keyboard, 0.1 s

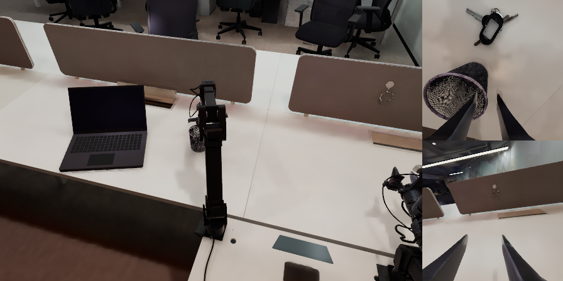R 656 745 644, 20 2 98, 96 18 -20, 55. L -13 842 974, -1 99 10, 99 -1 17, 33. Camera 939, 0 68 73, 100 0 0

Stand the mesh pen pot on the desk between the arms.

R> r1 s1 L> f2 x1
